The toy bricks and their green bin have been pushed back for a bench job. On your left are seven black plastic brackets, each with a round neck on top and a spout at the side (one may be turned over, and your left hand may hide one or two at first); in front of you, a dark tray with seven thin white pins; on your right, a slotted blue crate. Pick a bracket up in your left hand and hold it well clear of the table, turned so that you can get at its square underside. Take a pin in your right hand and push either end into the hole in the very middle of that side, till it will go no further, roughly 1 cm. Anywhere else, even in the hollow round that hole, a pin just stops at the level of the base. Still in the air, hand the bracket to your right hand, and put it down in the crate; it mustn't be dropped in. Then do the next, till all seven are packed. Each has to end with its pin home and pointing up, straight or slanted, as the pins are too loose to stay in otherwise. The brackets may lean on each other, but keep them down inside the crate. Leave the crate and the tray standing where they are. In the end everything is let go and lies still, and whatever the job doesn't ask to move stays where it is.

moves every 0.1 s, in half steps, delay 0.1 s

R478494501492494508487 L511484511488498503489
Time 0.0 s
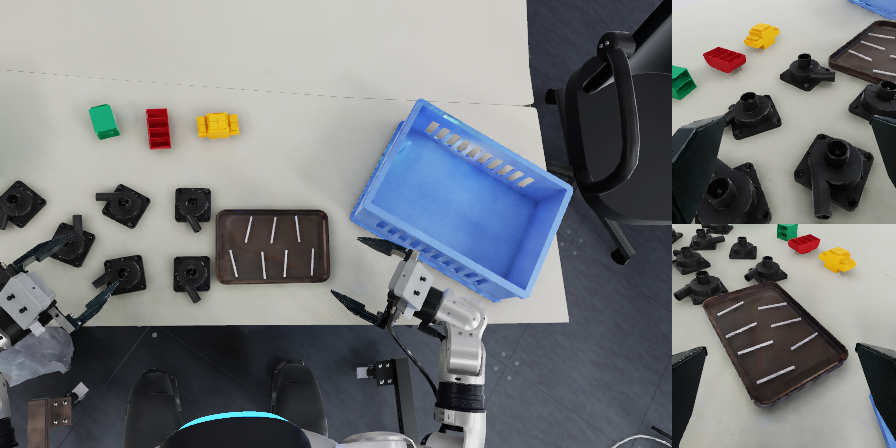C574 R542695270414527543545499590082e574682207 L456699270567525570570508429082e440684197

R456488500483490513487 L523468521475498509489
R410482493471486524480 L557476547453498521482
R379480485462486530485 L582496569436498534487
R357484474456494530479 L596532576425498546482
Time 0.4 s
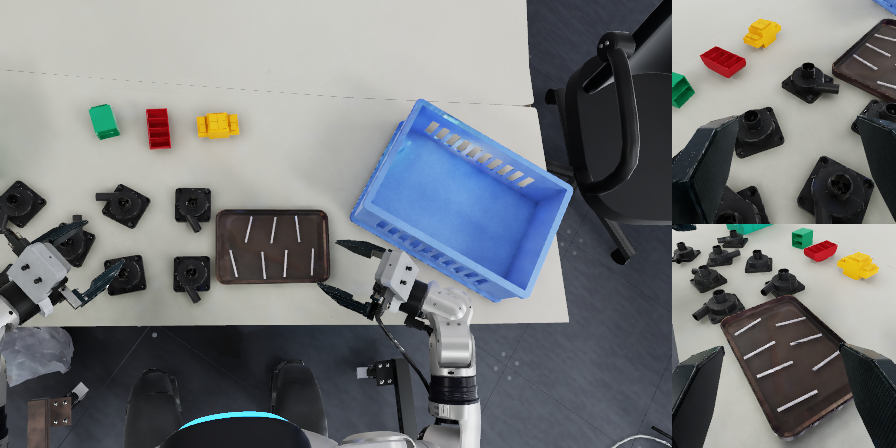C574 R529693271409522535539516591057e572684209 L465692281563546563569504428061e438679210

R354490468452500525485 L594566567421498554488
R360500462447516513480 L570582542425492554483
R366508462444526499486 L545582521435484554488
R413528471451536475479 L514562505455480546493
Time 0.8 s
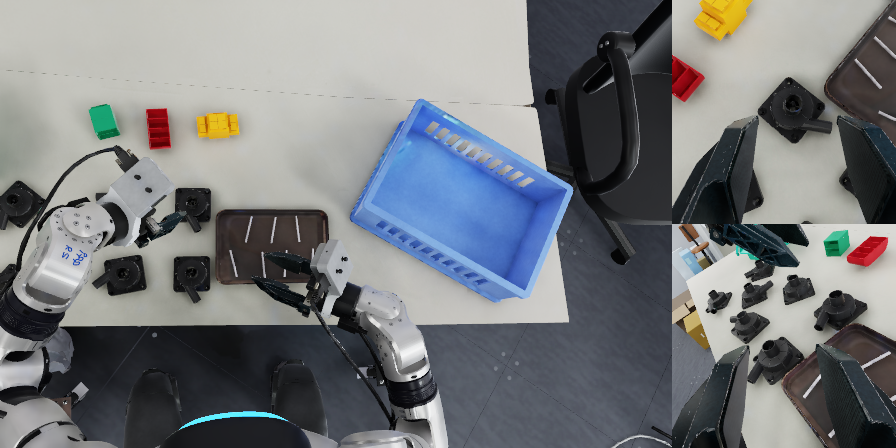C574 R508692268410521538544543579033e564690212 L482697291548578541568496427042e443671238

R457544484460540458485 L502538500470480536500
R516556507471544442493 L490518501487486523500
R547556521482542437500e446508535 L494506502495492512500
R580556533488542433500e496496540 L494498504
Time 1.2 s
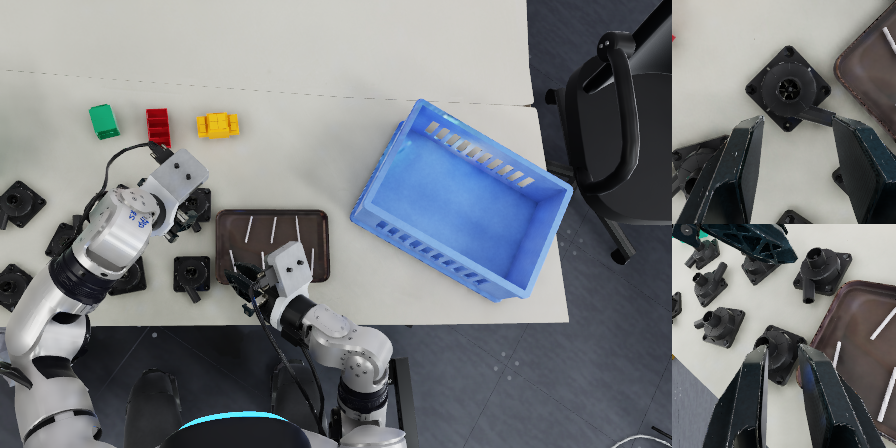C574 R505700270439555557579539547016e547696216 L483704291528592529575498434038e452668246

R590550537488540437500 L500492504
R582536539489536447500 L500492506
R576530534488530455500e544480539 L500492508
R557526525488522469500e550478531 L498494506
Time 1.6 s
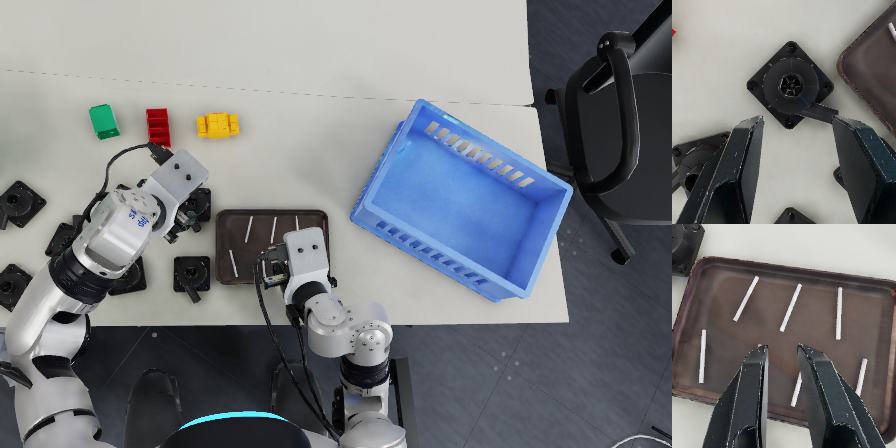C574 R521707277475573563596511525016e549695222 L483704291527592529576498435038e452668247

R539522520487516479500 L500494504
R508512508490506493500 L500496502
R498506504
R490500499
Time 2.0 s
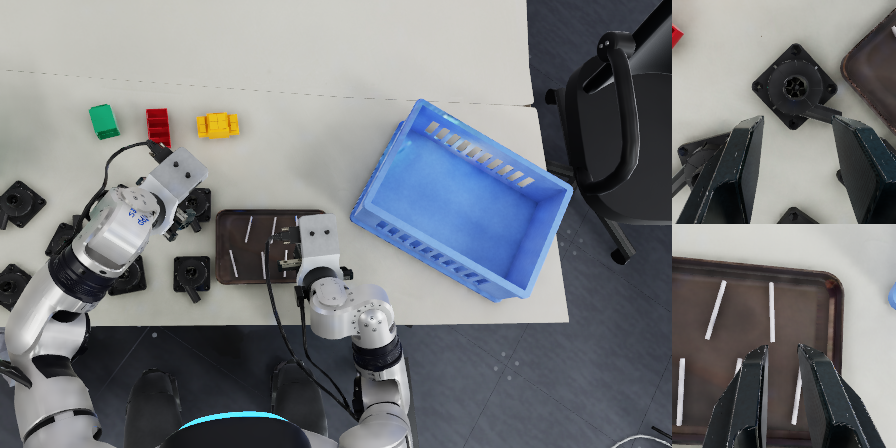C574 R529710280492579560599499514016e555692226 L483704292527592530576499435038e452667247

R490498499
R490496499
R490496499
R490496499
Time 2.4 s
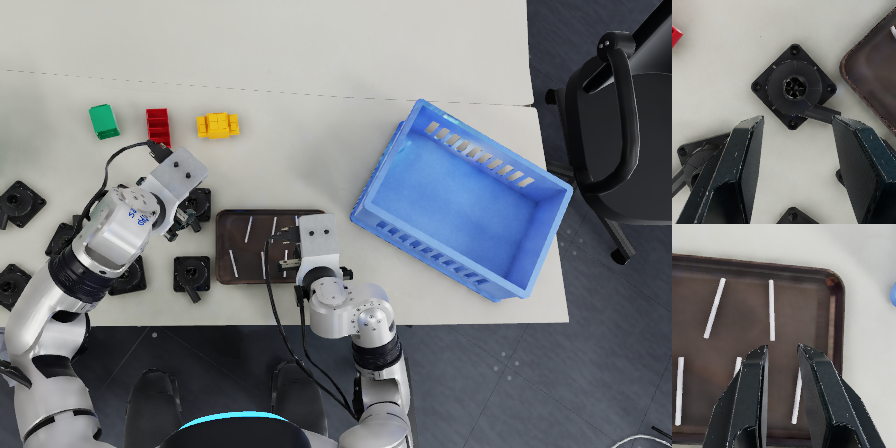C574 R528710280491580560599500515016e555692226 L483704292527592530576499435038e452667247

R494498500
hold
hold
hold
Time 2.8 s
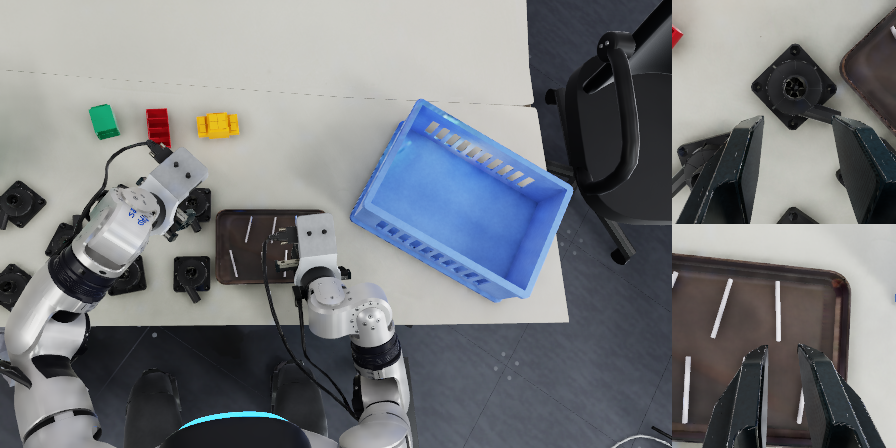C574 R528710280491580560599500516016e554692227 L483704292527592530576499435038e453668247

R497510512 L506512506
R493520524 L509526513
R500528530500504498500 L513534517
R504530528500506496500e515490511 L511534515
R505530520e522490505 L507534512
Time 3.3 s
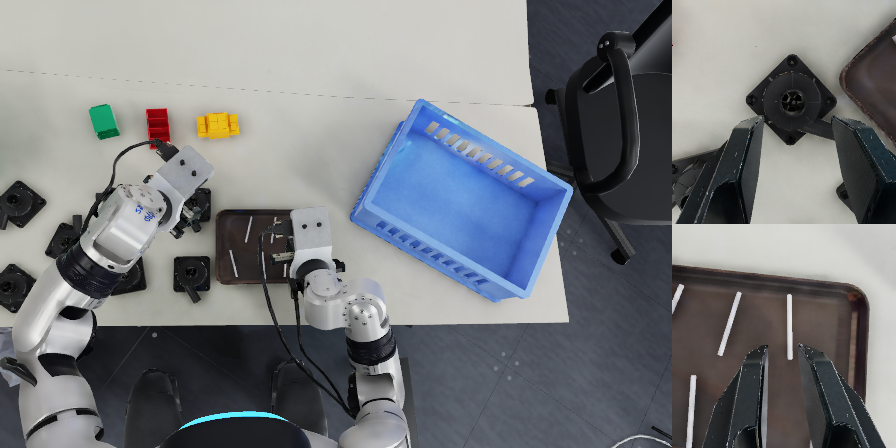C574 R526714284489580560599502516016e554692228 L486708294528591530576498435038e454669247

R503528512 L505534510
R500520506 L504528508
R508516502 L504522504
R510510501 L500514502
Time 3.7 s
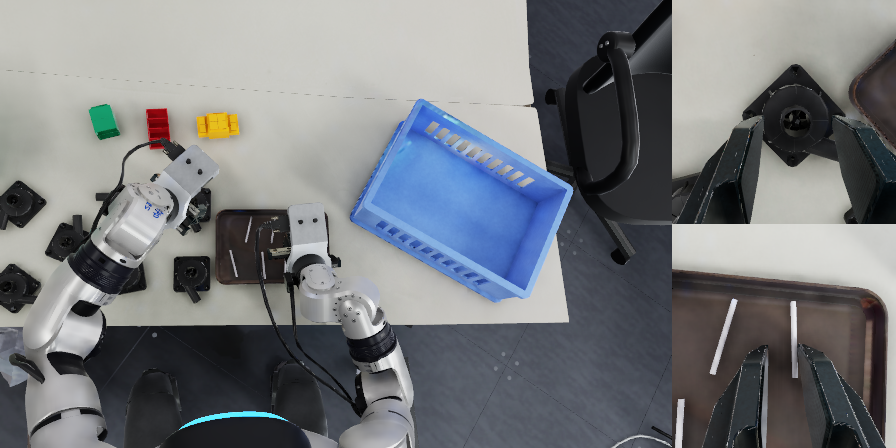C574 R525717285489579560599502516016e556691228 L487711295528591530576498435038e456670248

R510506501 L500510500e498496502
R508506500 L500508498
R508506500 L504506494
R510506501 L504502498
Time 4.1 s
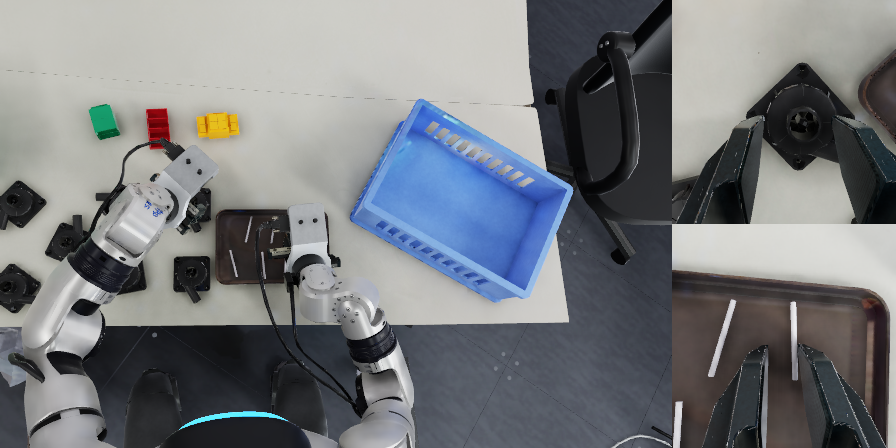C574 R525717286489579560599502516016e556691228 L486713296527591530576499435038e456669248

R510506499
R508506498
R508506498
R506506498
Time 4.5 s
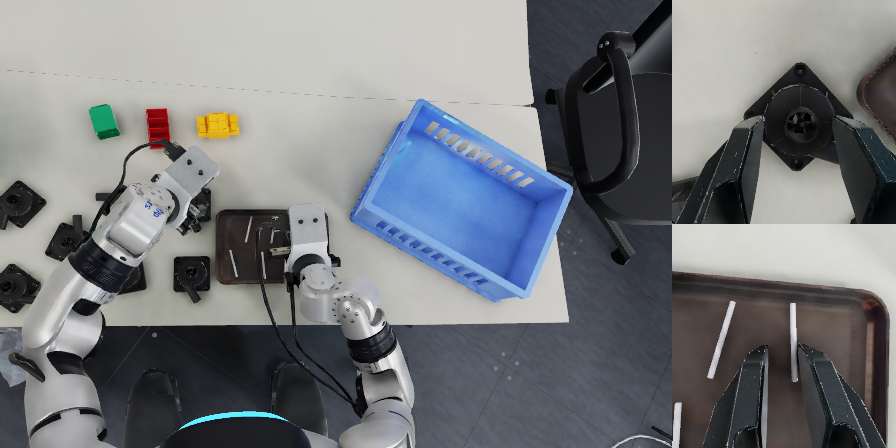C574 R525717286489579561599501515016e556691228 L486713296526592530576500435038e456669248

R506504498
R504504498
R504504498
R504504498
R504504498
R504502498
R504502498
R502502498
R502504498
R502504498
hold
R502502498
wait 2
R502504498
R502506498
R500506498
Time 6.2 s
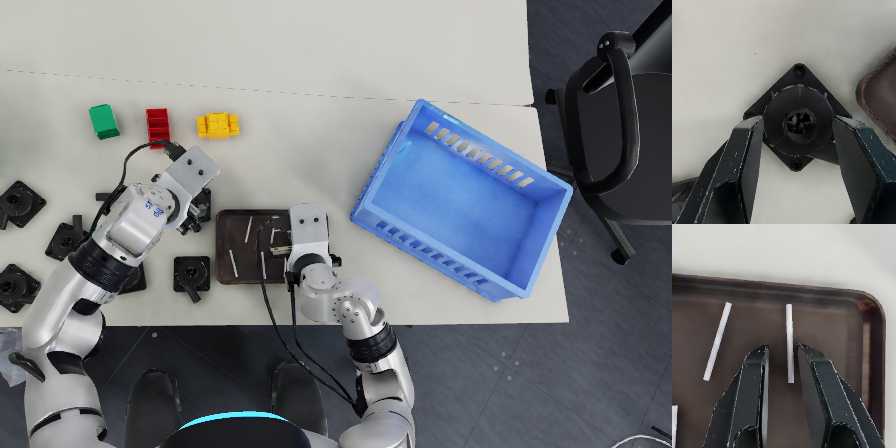C574 R526717286490579561599501515016e556691228 L486713296527592530576499435038e456669248

R500506498
R500506496
R500506496
R500506496
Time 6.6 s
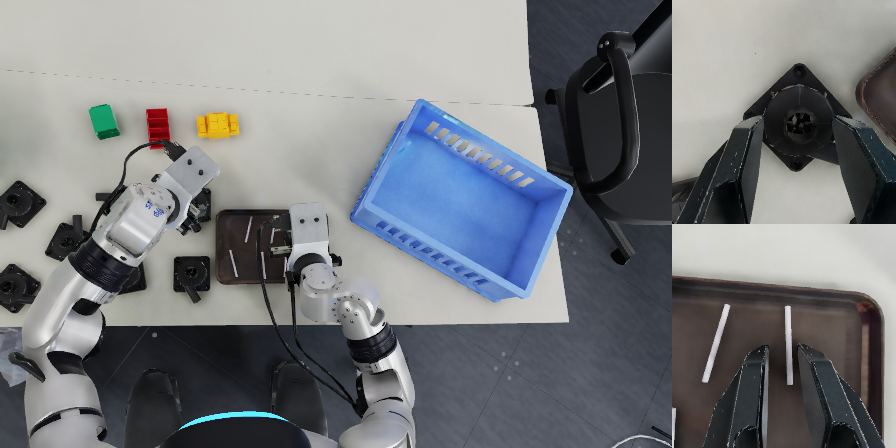C574 R526717286490578561599501514016e556691228 L486713296527592530576499435038e456669248

R500506496
R500506496
R500504496
R500506496
R500506496
R500506496
R500506496
R500506496
R500506496498498498485 L500500500500500500462
R500506496498498498485 L500500500500500500462
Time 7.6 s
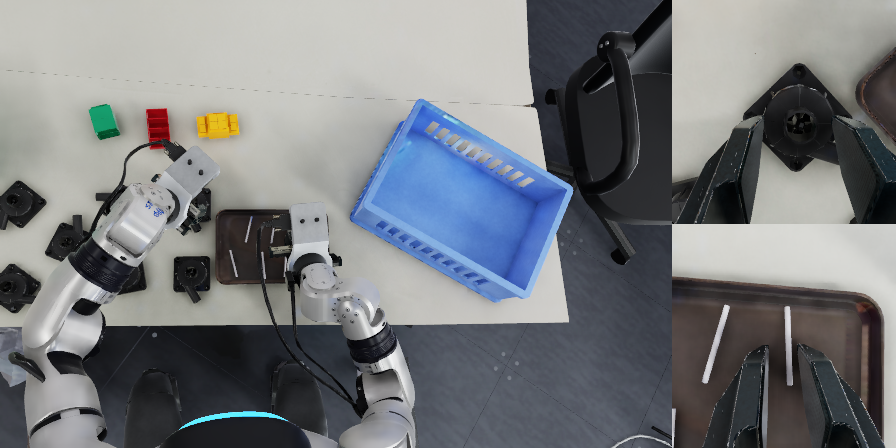C574 R527717287492578562599500513005e556691228 L486713296527592530576499435024e456669248

R494506494 L500500500500500500477
R490506493 L500500500500500500484
R490500493 L500500500500500500484
R490496493 L500500500500500500484
R488484493 L500484500
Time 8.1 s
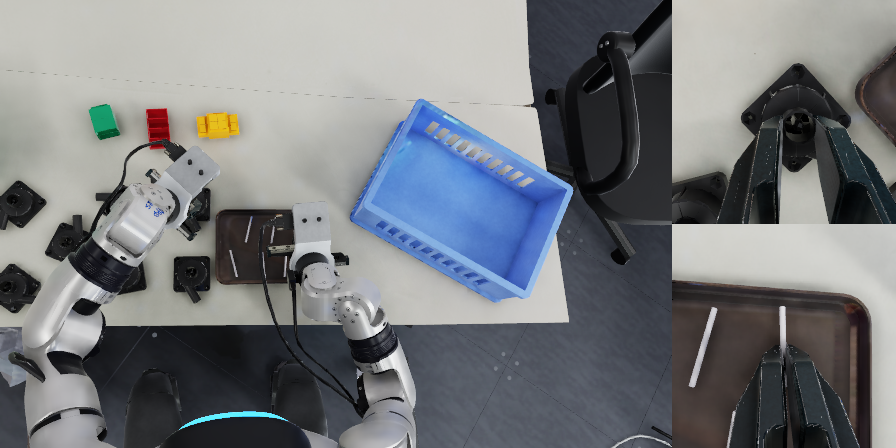C574 R527717287493578562599499513001e556691228 L486713296527592530576499435017e456669248

R490474493498496504500 L500466500
R486458499512490497500 L502448496497500482490
R482442507529482492500 L500440494494498462490
R477432515547472477500 L504444492493496448490
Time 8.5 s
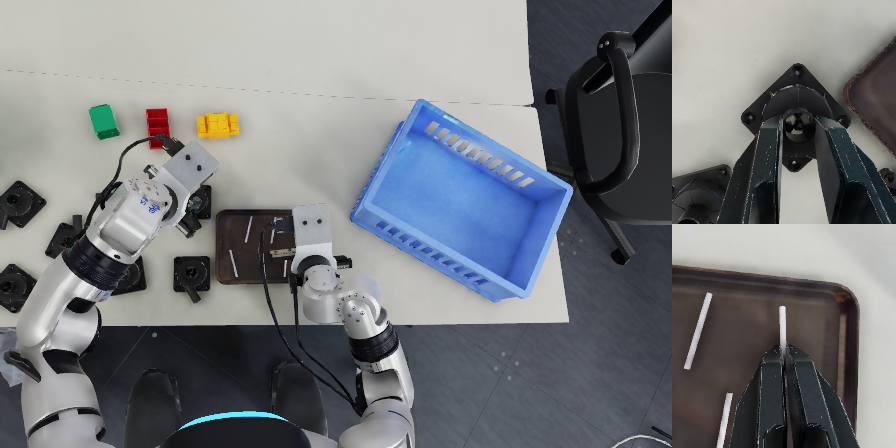C574 R528714285494577563598493517001e557691228 L486706295534590529576492435017e453667248

R479430519556466463500 L513448491493496440490
R473428517560462457500e537474512 L513452489494496436490e459502474
R469428516562460457500 L511450491496496436490e462504472
R465428512562460459500 L511452489496494436490
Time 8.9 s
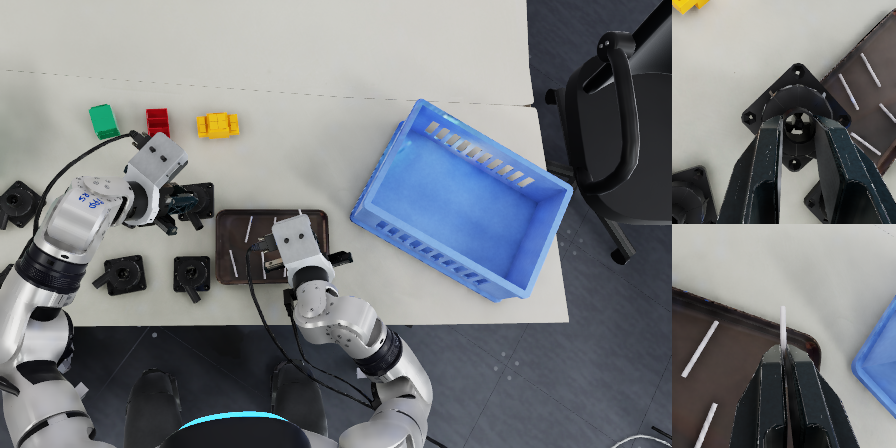C574 R527706287498558581589463528001e562688229 L487699294559576527571466438017e448667244

R461428508560460459500 L513452487496494436490
R462426504560460459500 L507450488496494436490
R464428502560458459500 L503448490496494436490
R468432498559458457500 L501450490496494436490
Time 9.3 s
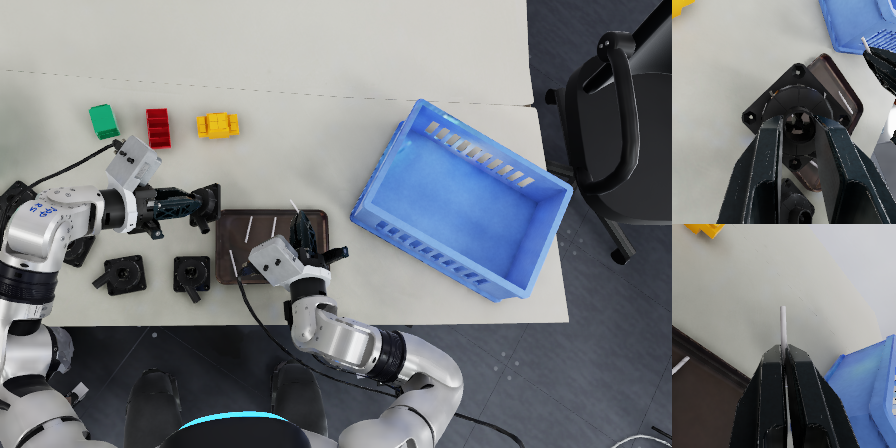C574 R524694289489525596562426526001e569679234 L489691291585546526552437443017e444671239

R466432496559460457500 L501450490496494436490
R466432492559460457500 L501450490496494436490
R467434490559460457500 L501450488496494436490
R469436488557462455500 L499452488496494436490
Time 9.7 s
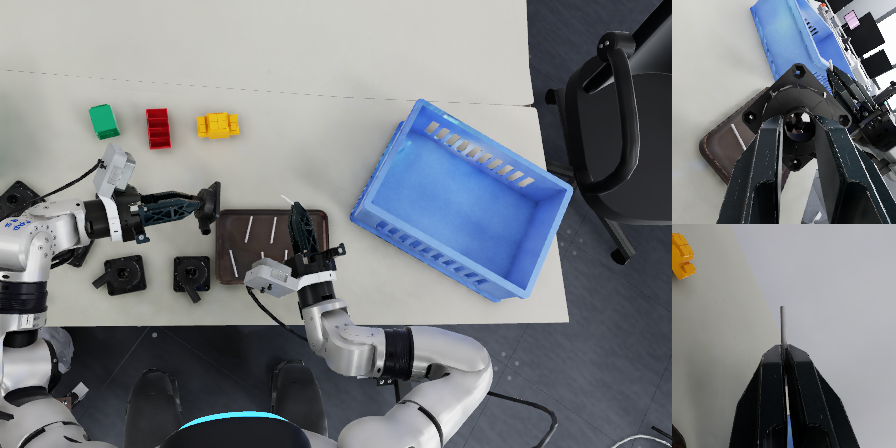C574 R522685290474501596535407510001e574670237 L490685289594518528530421447017e443675235

R467438486557464455500 L497452488496494436490
R465440484557466453500 L495452490496494436490
R463442482557466451500 L493454488496494436490
R461446482559468449500 L493456488496494436490
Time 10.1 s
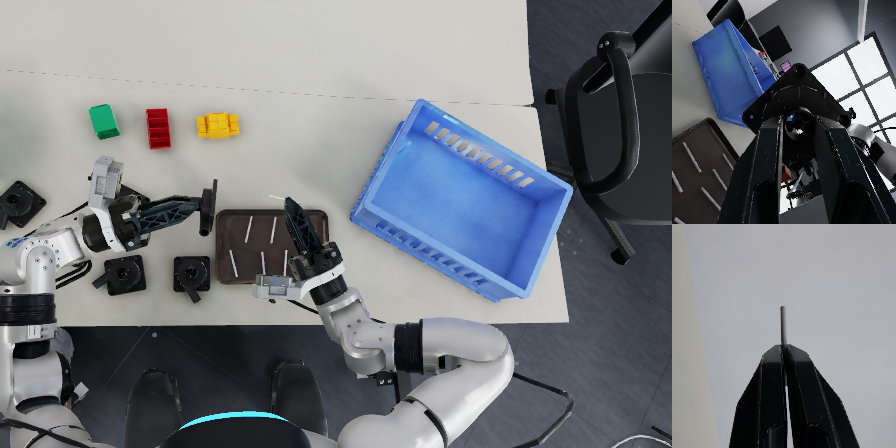C574 R518675289452480585507402481001e575661241 L490678287593483531500413451017e446681232

R459450482559470449500 L491456487496494436490
R453458479559474447500 L491462489497496448490
R453462479561478447500 L488470491498496460490
R455472481553482455500e491480512 L490482493499498474490
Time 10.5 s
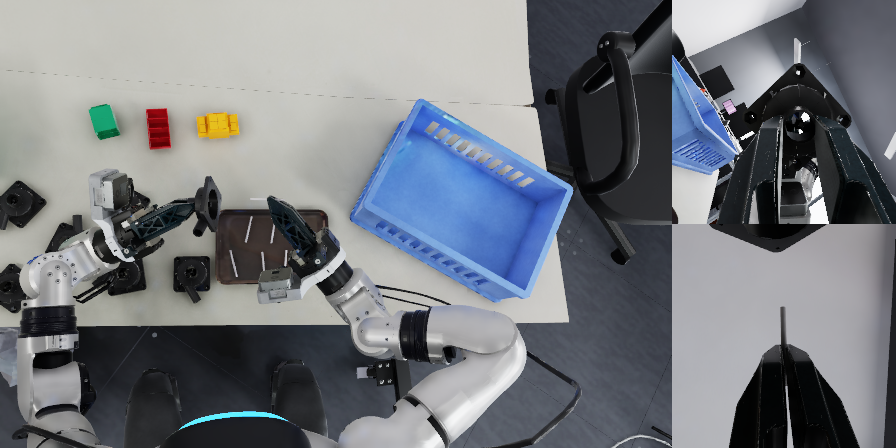C574 R511666286429472565480420443001e575653244 L490671285580451535470417453017e451686228

R459482484544484462500e491486510 L494488494499498482490
R459490490529488476500 L496494496499500490490
R456496494517492487500 L496498496
R470498496508496496500 L496500496
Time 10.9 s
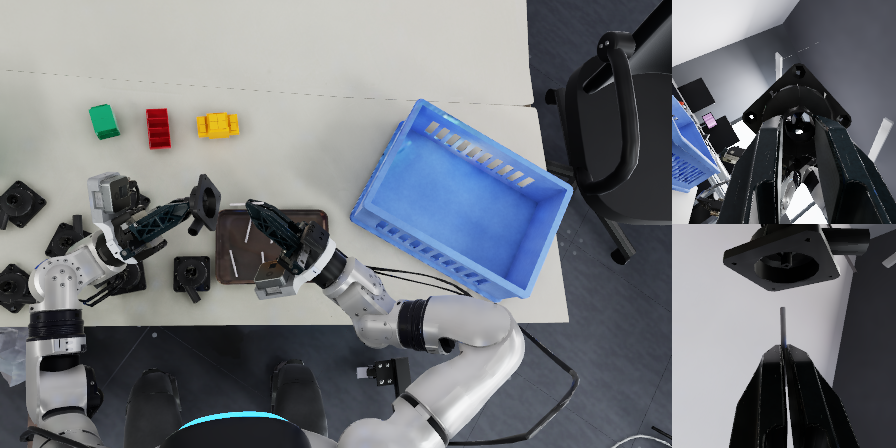C574 R505665284420475555472435429001e573651246 L489670285576446536465419453017e452687228

R486490499506498500500 L498500496
R494486502 L498500496
R494488500 L498500496
R492488500
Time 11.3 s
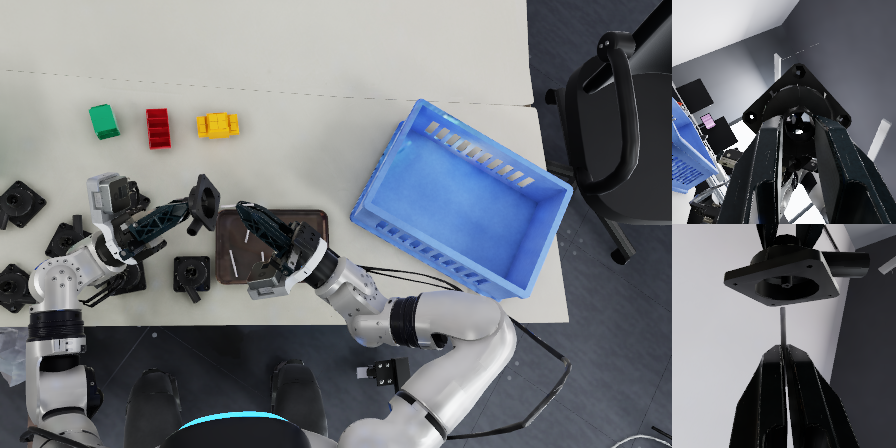C574 R503666284420475554471437428001e571652248 L489670285576445536464419454017e452688227

R492488500
R494488500
R496492500
R496496500
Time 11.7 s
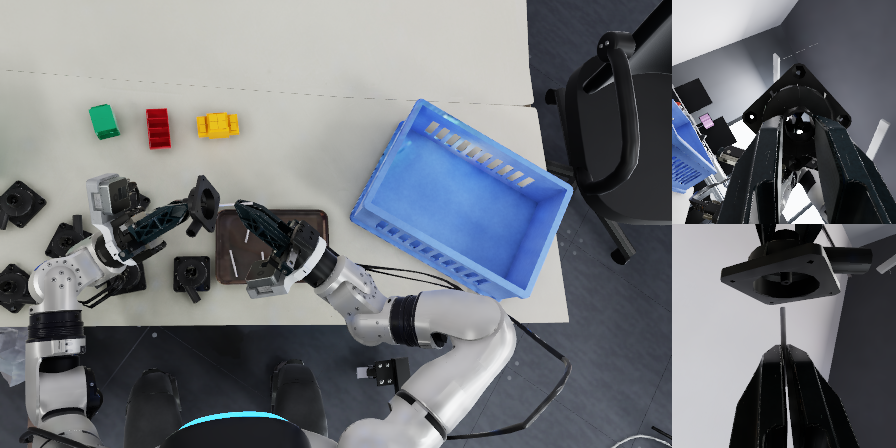C574 R503665284420474553472437427001e571652248 L489670284576445536463419454017e452688227

hold
hold
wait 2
R496502502
R490502501
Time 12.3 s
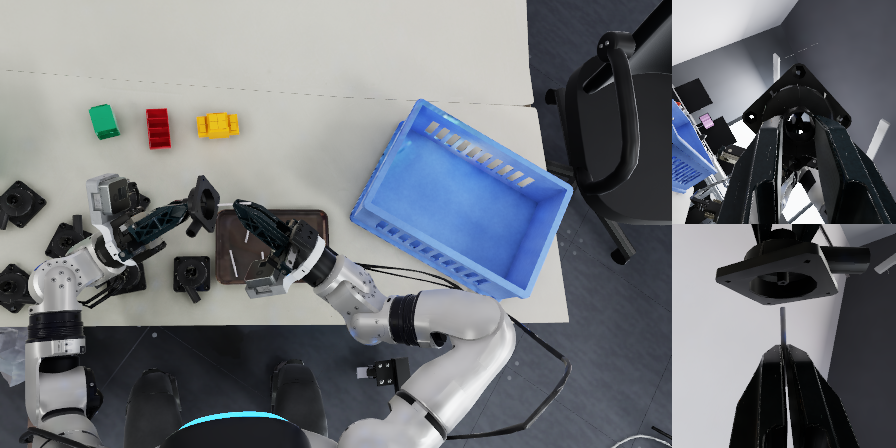C574 R502665284419474553472437427001e571652248 L489670284576445536463419454017e452688227

R490502501
R494502502
R494502502
R492504502
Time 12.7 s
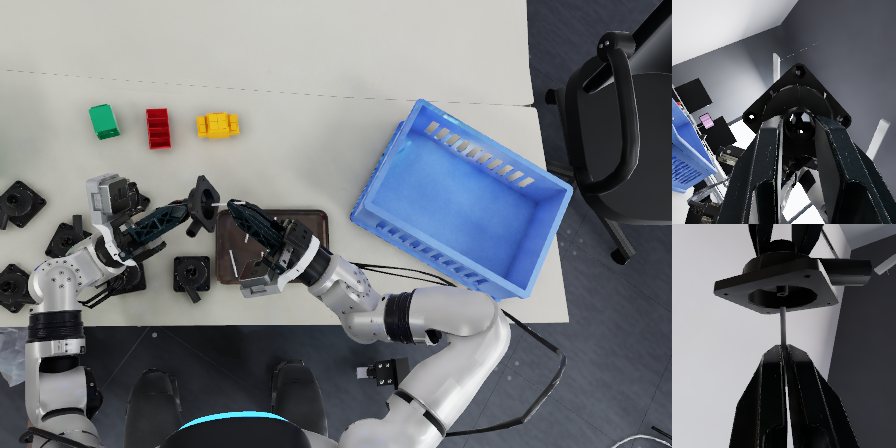C574 R500665284419474553473437427001e569653249 L489670284576445536463419454017e452688227

R490504501
R494504502
hold
hold
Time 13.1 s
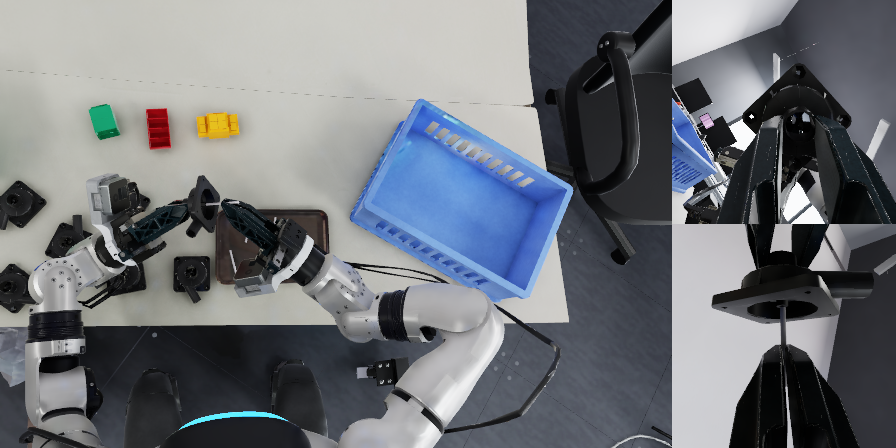C574 R499665285419473553473438427001e568653250 L489670284576445536463419454017e452688227

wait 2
R496504500
R492504500
R488504499
R488506501
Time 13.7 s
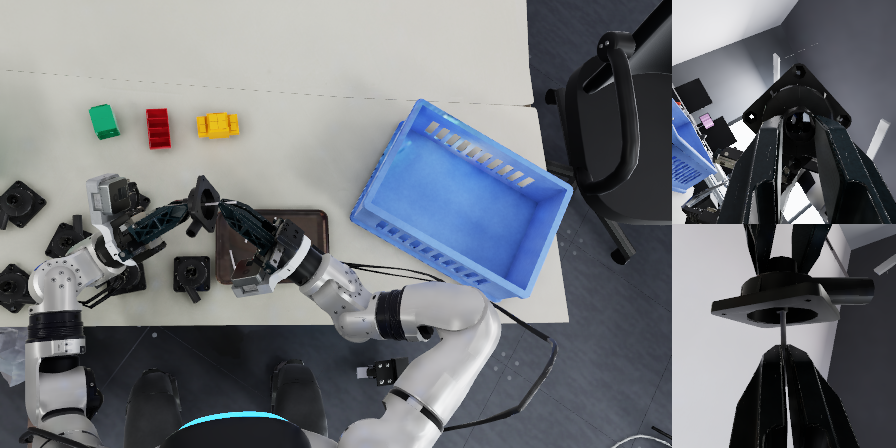C574 R498666285419473553473437427001e567654251 L489670284576445536463419454017e452688227

R492504502
hold
hold
hold
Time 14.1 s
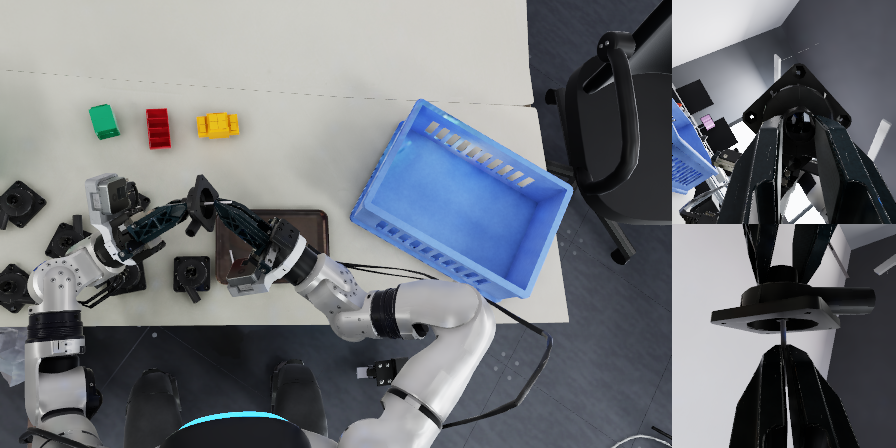C574 R497666285420473553472438427001e566654251 L488670284575445536464419453017e452688227

R500502500500500500514
R500502500500500500514
R500500498500500500509
hold
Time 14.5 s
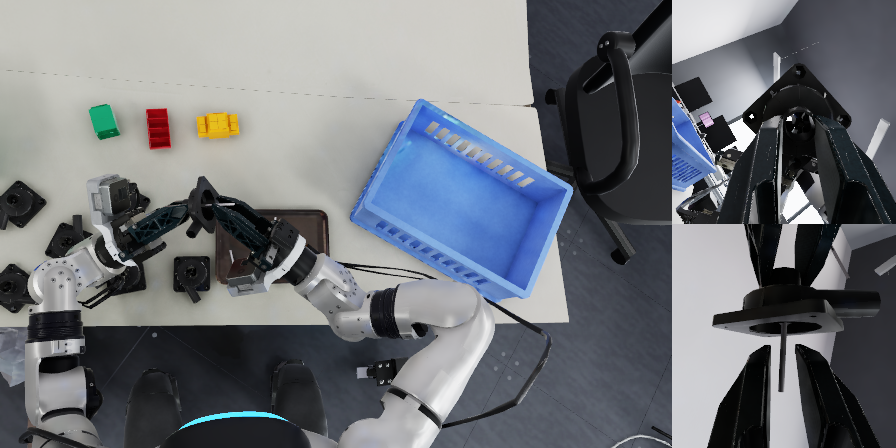C574 R497667285420473553472438427014e566655251 L489670284576445535463419454017e452688227

hold
hold
R502498500480502493512
R502498500463502486512
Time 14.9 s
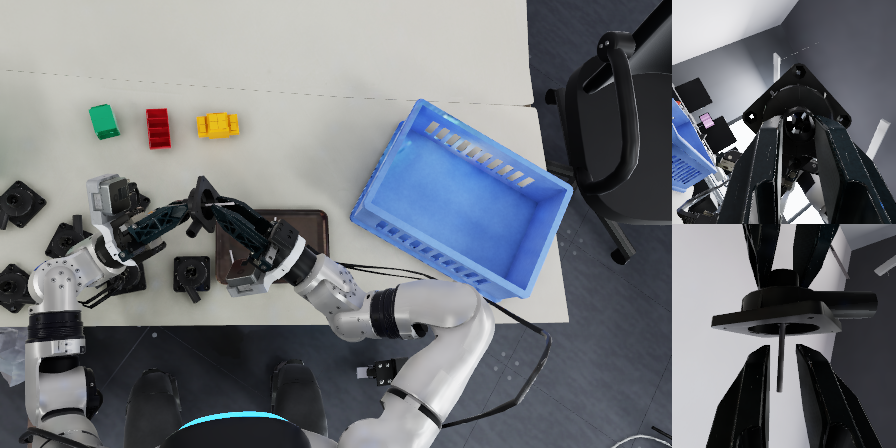C574 R497666285419474553472437427017e567653251 L489670284576445536463419454017e452688227

R500504498431500480519
R496512494409498477513
R495512490397494480519
R491516485391490486513
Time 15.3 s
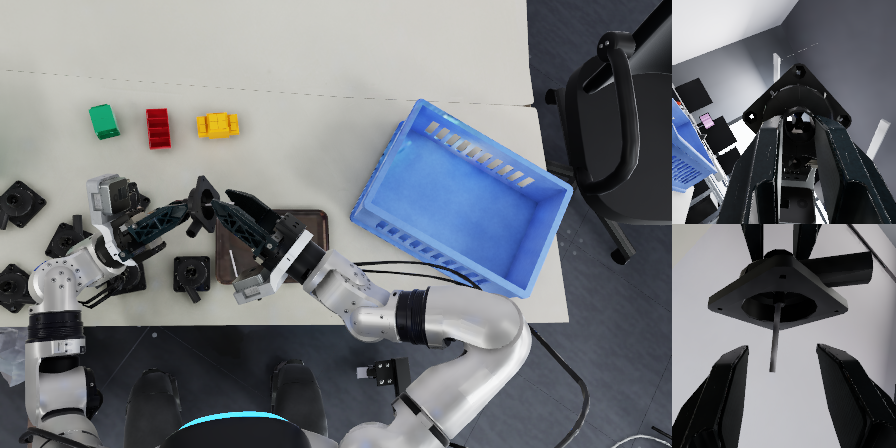C574 R498665286419511558460417460043e571641247 L489670284576445536463419454017e452688227

R493514486388488496519
R497506490390490502513e494490504
R498498494393492512519e487508517
R496488496397492518513
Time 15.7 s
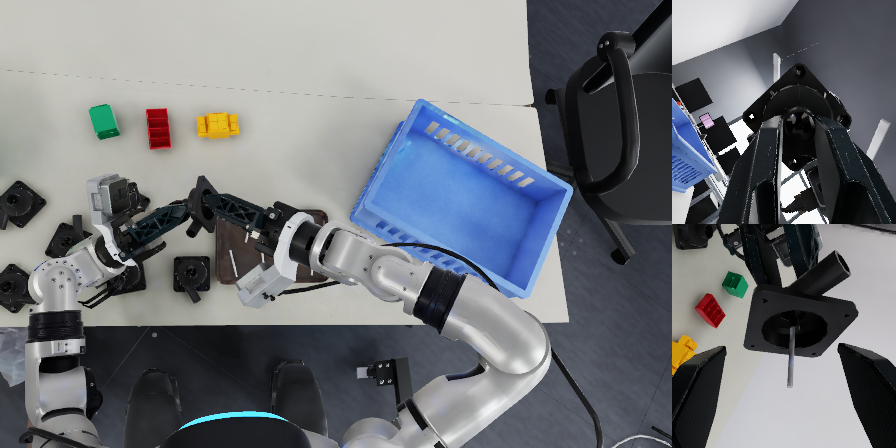C574 R498669284418547534457411518068e571636246 L489670284576445536463419454017e452688227

R496480500400494528506
R498478502400498534500
R500478506404502541500
R500476508405506545500
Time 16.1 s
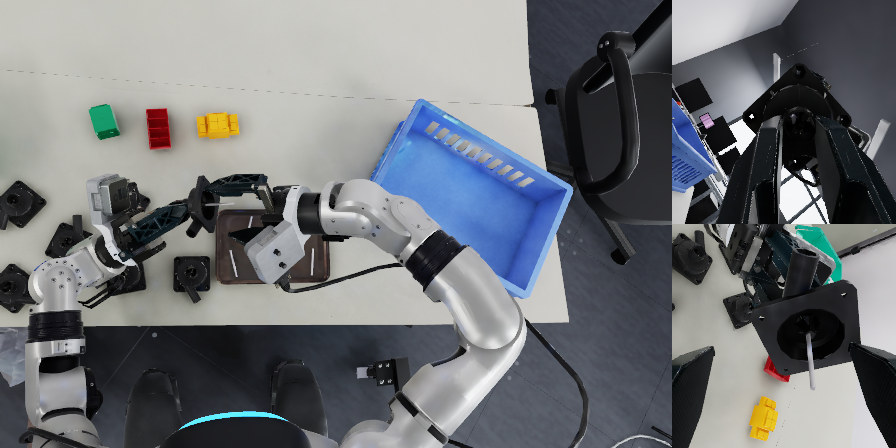C574 R497671282411546501466433567074e567641250 L489670284576445536463419454017e452688227

R501478510409512549500
R501476510413518553500
R501476510415524555500e513558491
R501480512417528557500e517558483
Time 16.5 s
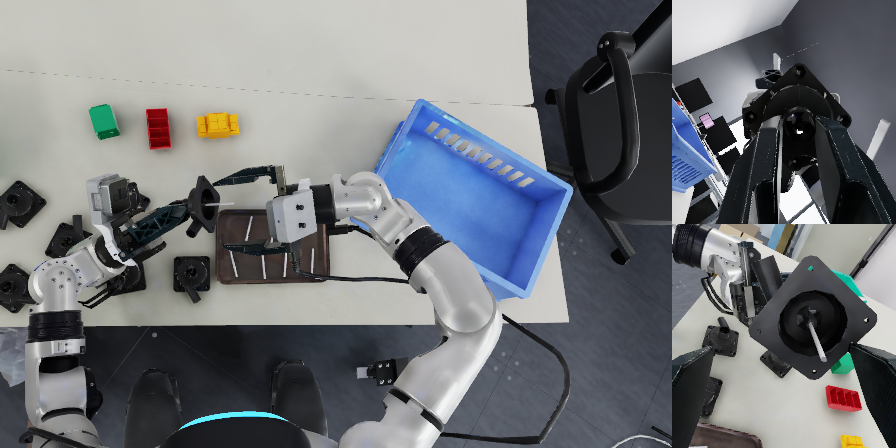C574 R498672282402518492487475596074e566651251 L489670284576445536463419454017e452688227

R500478508427530554500
R499476510437530551500
R502480508452526539500
R503484510462524532500
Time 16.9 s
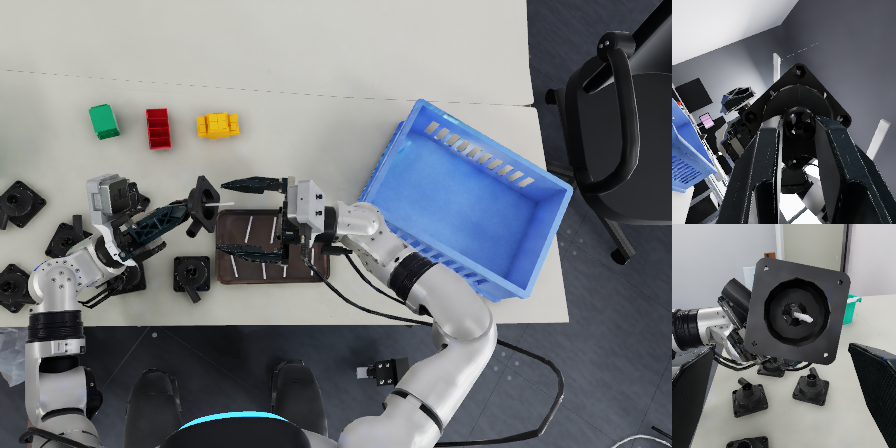C574 R498673282401491507506515599074e569659248 L489670284576445536463419454017e452688227

R502484508481516519500
R504484508491510512500
R504486508498504506500
R504488508
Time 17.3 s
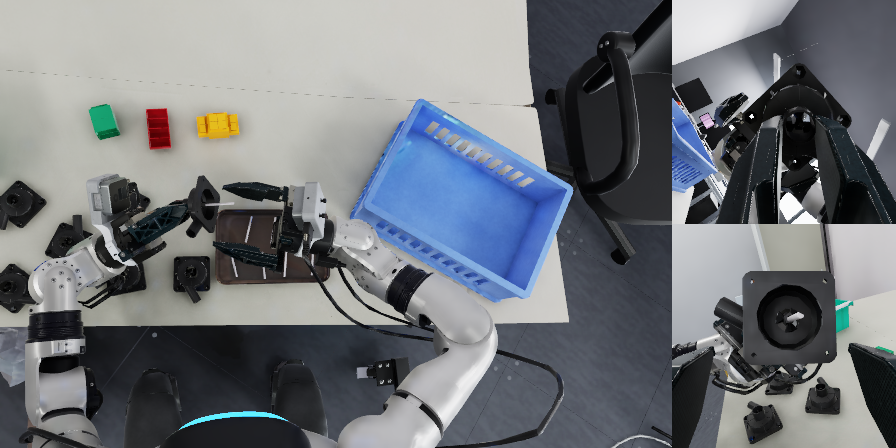C574 R497672282402485514510524597074e570660247 L489670284576445536463419454017e452688227

R504490508
R504492508
R504494508
R502496506
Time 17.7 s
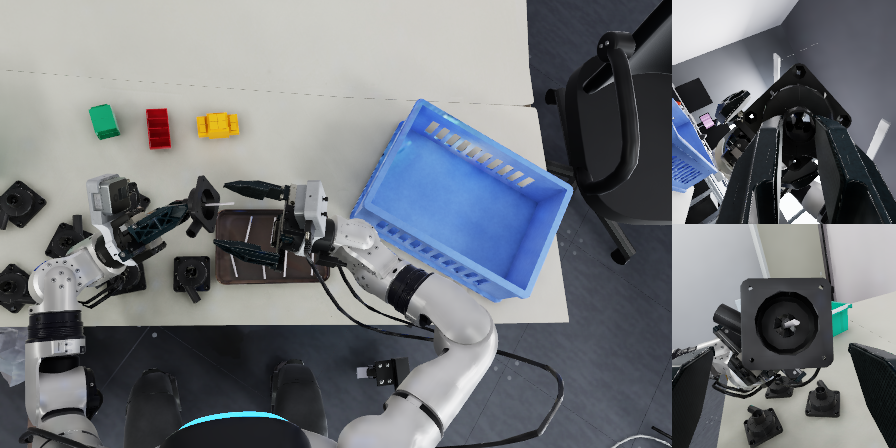C574 R498671282402484515510525596074e570660247 L489670284576445536463419454017e452688227

hold
hold
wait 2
R492502500502498498500
R486506501
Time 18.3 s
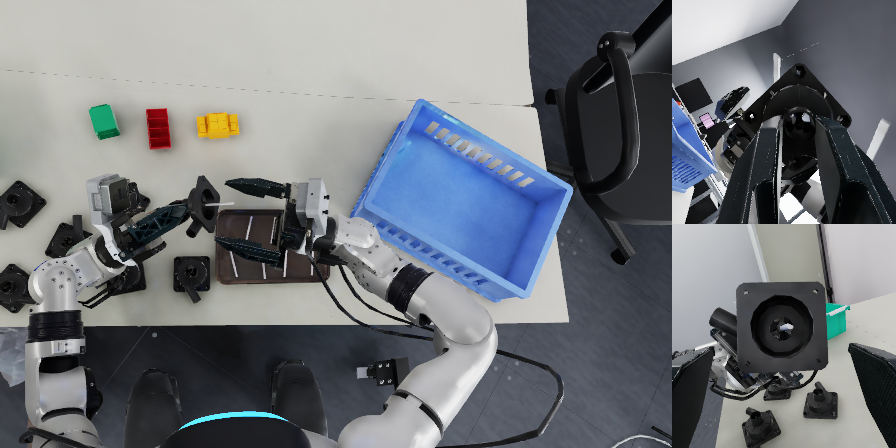C574 R498670283403483515511525596074e569661247 L489670284576445536463419454017e452688227

R482510501
R484514499
R490510497
R496506498
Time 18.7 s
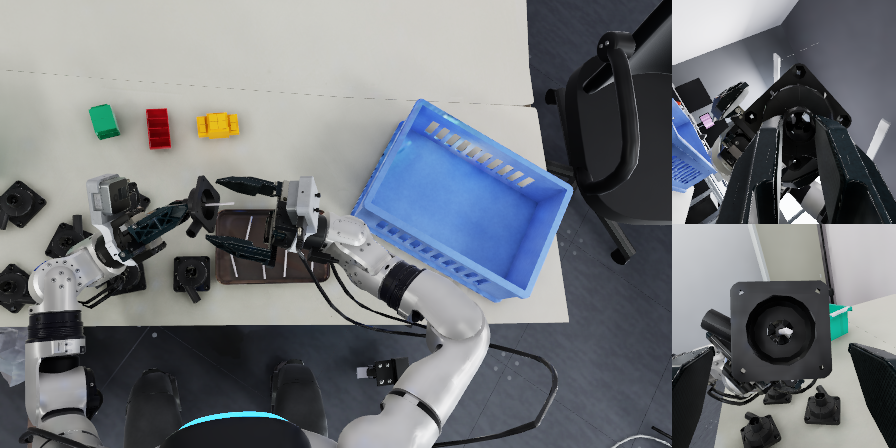C574 R495671283403483515510525596074e568661248 L489670284576445536463419454017e452688227

R498504498
R498504498
R498504498
R498504498
R498504498
hold
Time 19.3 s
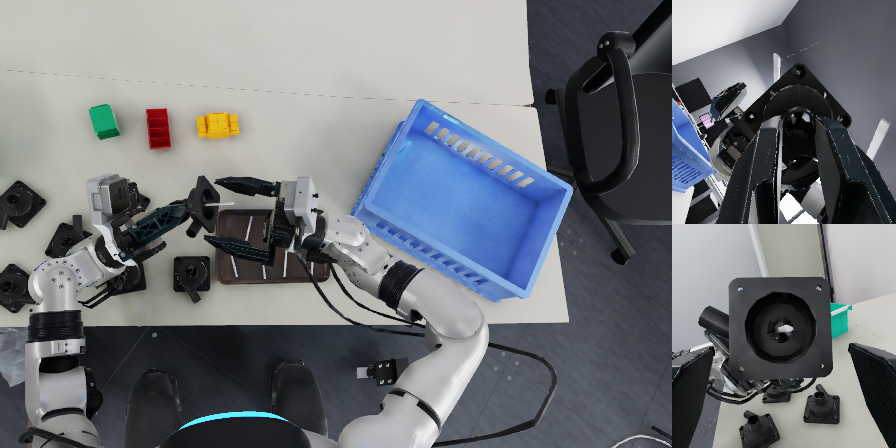C574 R495672283402484515510524596074e568662249 L489670284576445536463419454017e452688227

hold
hold
hold
R500500500500500498460
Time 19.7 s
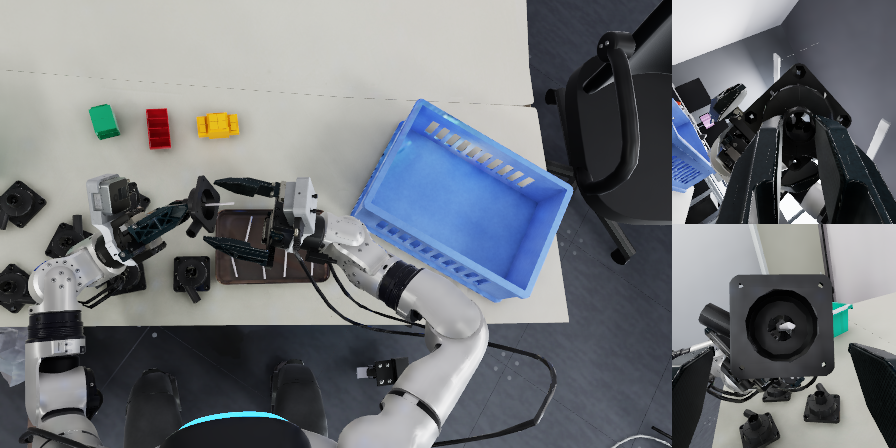C574 R495672283402484514510524597074e568662249 L489670284576445536463419454017e452688227

R500500500500498498460
R500500500498498498460
R502500500498500500460
R502502500498500500460
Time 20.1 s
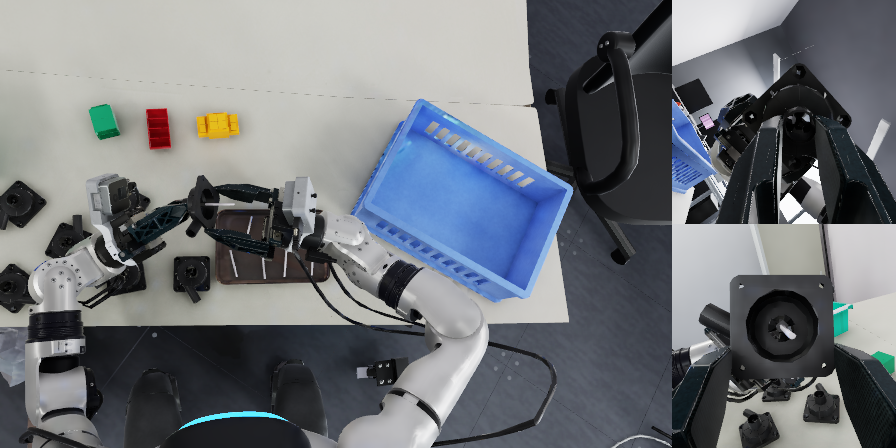C574 R494672283402484514510524597053e568661249 L489670284576445536463419453017e452688227

R502500498500500500460
hold
hold
hold
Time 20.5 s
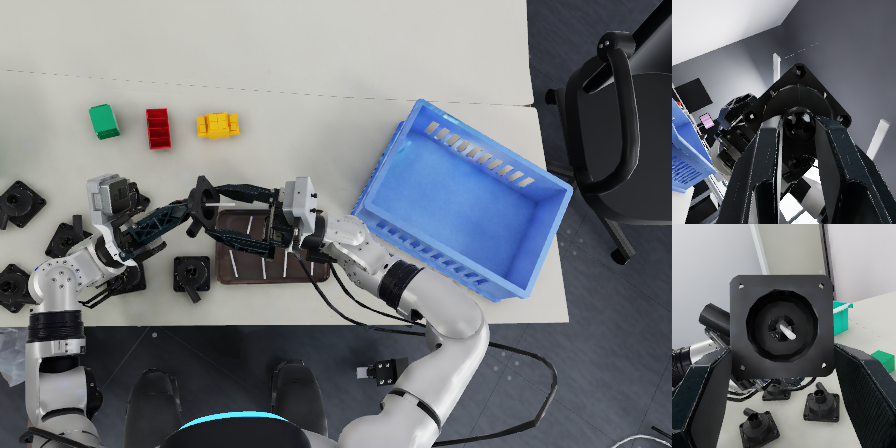C574 R495672283402485514510524597053e568661249 L489670284576445536463419454017e452688227

hold
L500500500500500500524
L498500500500500500524
R514494501 L482512493500498500518
R528486502 L467524486
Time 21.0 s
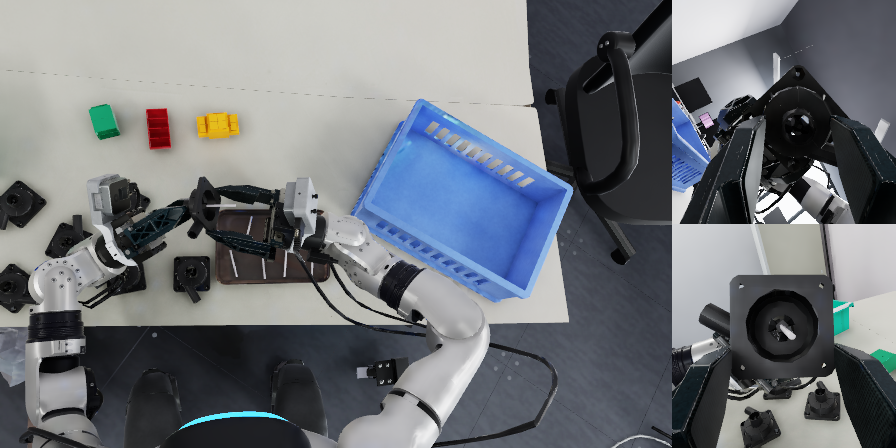C574 R495672283402485514510524597053e570659247 L488670284575444535463420453039e451687227

R560478503497506484490 L459538480501500518500
R580472507492510471490e557442449 L461542474502502536500
R605470512489518453490e560418431 L466544470503502558500
R617472517487520441490 L470542466504504572500
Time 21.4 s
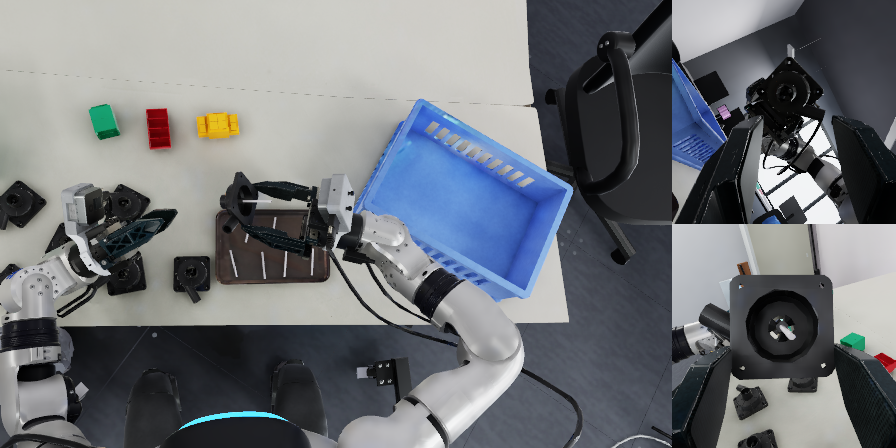C574 R511668285402502521521524595053e577650240 L480676280584459535479415452039e444684223

R631482523484526433490 L472542466503504582500
R635496528474530434490 L474542468503504582500
R642516534463540438490 L472542472505504582500
R648524540457550441490 L467538474507504583500
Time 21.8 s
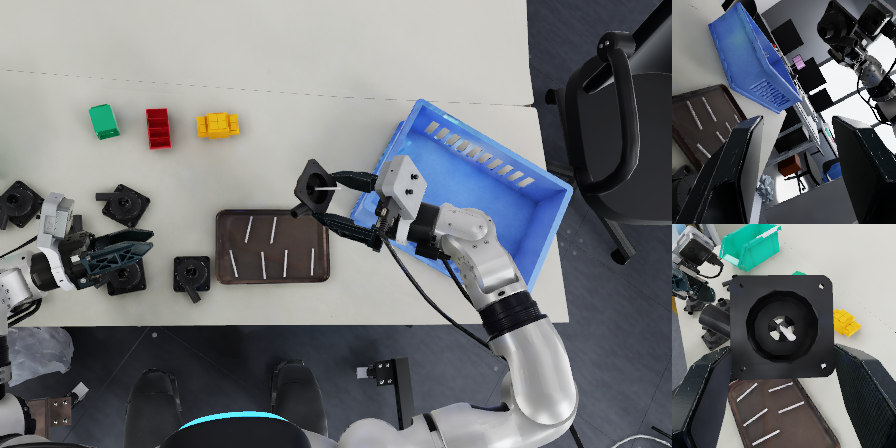C574 R534664289416542534545519587053e581638232 L475683274595505531521416449039e435676219

R644530548455560449490 L465540476507504585500
R637530554456568455490 L463540476507504585500
R625530559464576462490 L461540476507504585500
R621530563470582464490 L459540476507504583500
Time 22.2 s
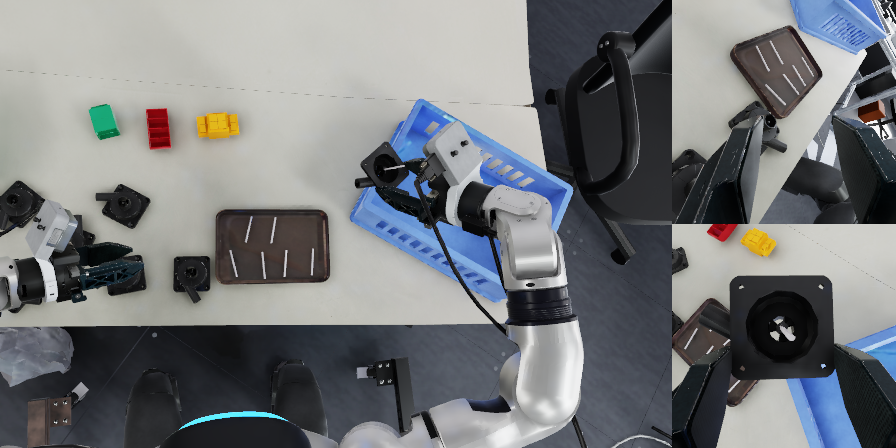C574 R556668298447572545578520560053e578636236 L470690269582550528556439444039e429668216

R611532562476586469490 L457542478509506583500
R603532560482588471490 L453544479509506585500
R591548549485590475490e461526556 L457544484510504577500
R576558540491588481490 L461542486508504569500
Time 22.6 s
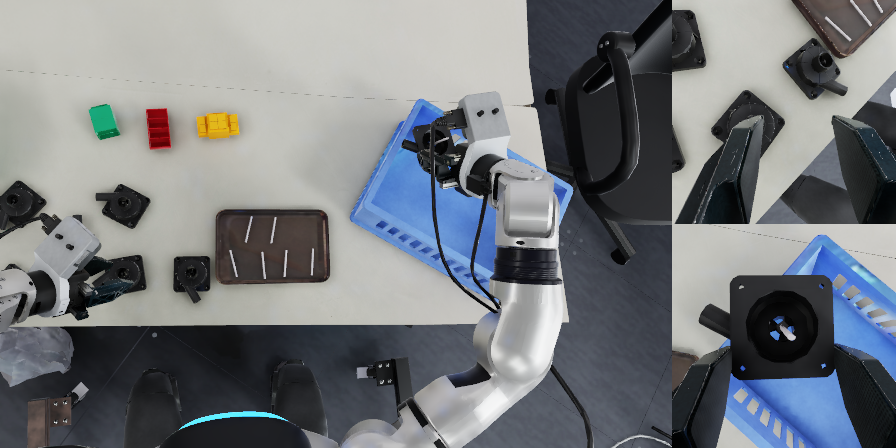C574 R572675310489585552599505513053e571638245 L465697264551581528574475437039e427663216

R556578529495582490490 L468538494507502552500e499490510
R541586524500576494490 L476534499506500540500e499490512
R521586515508564498490 L486522497501498522500
R507576510514554499490 L492510500500498508500
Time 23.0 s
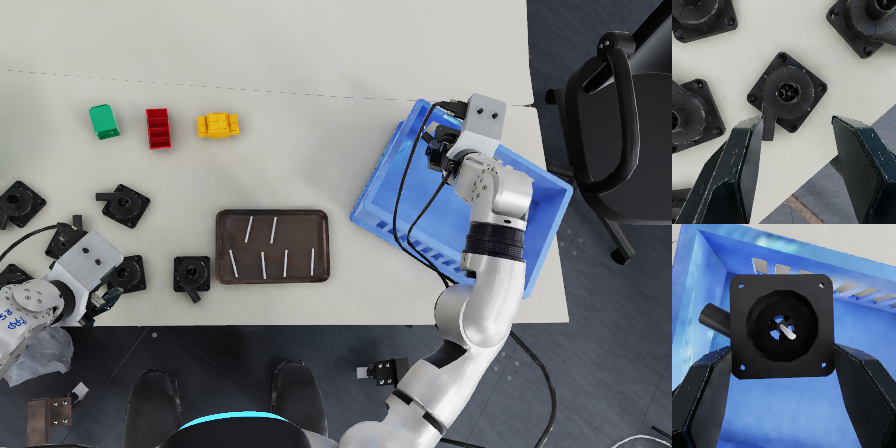C574 R581693313519586546594497467053e568648251 L461703263529591530576498435039e427662218

R495558512514532501490 L492504500
R491544516512514503490 L492502504
R497538512506504500490e488534503 L490502503e494474496
R504540504e488530503 L490500503e492470496
